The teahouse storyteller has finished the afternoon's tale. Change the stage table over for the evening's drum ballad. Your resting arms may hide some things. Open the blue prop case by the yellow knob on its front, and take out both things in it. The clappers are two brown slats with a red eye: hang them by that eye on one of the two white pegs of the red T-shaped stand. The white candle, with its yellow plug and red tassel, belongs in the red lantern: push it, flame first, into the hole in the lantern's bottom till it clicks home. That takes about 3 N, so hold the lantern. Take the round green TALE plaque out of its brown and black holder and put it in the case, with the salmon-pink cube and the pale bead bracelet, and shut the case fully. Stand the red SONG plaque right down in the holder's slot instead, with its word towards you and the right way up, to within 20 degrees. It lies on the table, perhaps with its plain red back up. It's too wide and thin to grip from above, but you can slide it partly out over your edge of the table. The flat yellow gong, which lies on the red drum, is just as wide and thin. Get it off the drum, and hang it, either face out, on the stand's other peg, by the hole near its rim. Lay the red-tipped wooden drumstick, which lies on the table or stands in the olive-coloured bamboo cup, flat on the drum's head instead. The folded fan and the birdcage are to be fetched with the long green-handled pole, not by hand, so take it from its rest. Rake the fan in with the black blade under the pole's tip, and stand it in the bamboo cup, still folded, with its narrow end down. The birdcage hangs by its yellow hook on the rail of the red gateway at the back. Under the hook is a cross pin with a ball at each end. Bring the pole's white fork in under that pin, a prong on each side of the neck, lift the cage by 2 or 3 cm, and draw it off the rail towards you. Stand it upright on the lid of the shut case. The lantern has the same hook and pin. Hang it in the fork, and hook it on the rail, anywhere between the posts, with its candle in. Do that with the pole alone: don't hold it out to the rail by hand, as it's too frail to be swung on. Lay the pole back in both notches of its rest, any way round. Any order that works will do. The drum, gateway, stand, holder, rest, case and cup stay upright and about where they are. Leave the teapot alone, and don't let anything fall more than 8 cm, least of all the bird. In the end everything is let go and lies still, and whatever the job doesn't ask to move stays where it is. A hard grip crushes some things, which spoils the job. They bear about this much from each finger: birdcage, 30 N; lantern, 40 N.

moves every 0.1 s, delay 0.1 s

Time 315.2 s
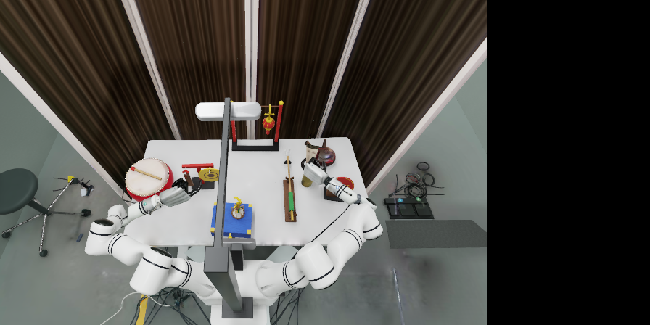C558 R575774415524551583404502527071e597717321 L438751381540531586589463472091e379718317

R496480473500501501506
R498478474500501500506
R496474472500501500524
R496470470500501500523
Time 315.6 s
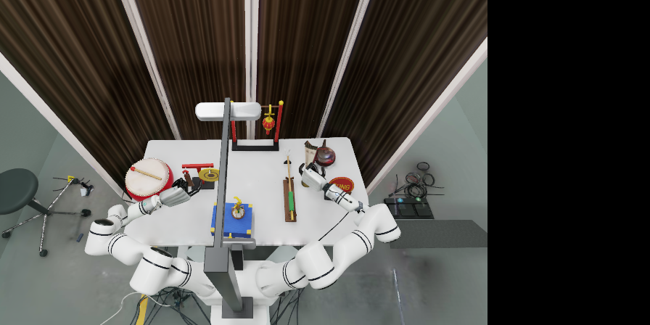C558 R571766403524551583404501527086e603703314 L438751381540531586589463472091e379718317

R496469470500501500514
R496468470500501500507
R499481483500501500505
R503494496
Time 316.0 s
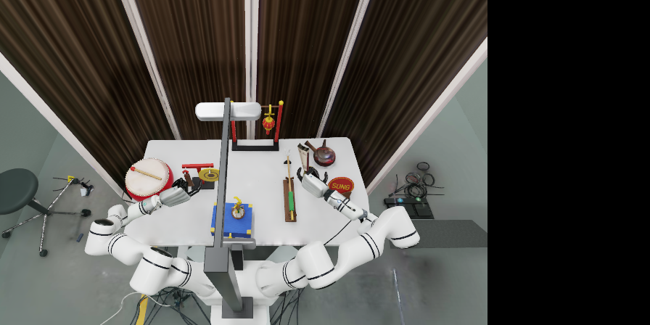C558 R569755392523551583404501527097e605692307 L438751381540531586589463472091e379718317

R502500500
hold
R502499501
hold
